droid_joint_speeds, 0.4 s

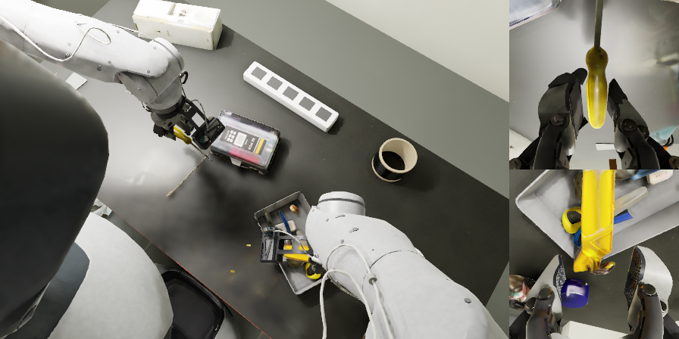R joints 49 -68 -75 -114 -38 -30 12, 343 -231 102, 0 0 -100, 86 51 0, 61. L joints -16 -47 28 -104 14 -28 -61, 376 191 114, 0 0 -100, -100 1 0, 19. Camera 154 -204 961, 28 21 -94, 60 -80 0

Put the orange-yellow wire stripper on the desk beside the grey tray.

[-0.04, -0.03, 0.03, -0.01, 0.04, 0.04, 0.04, 0.50, 0.06, 0.34, -0.07, -0.01, 0.36, -0.54, 0.12, 1.00]
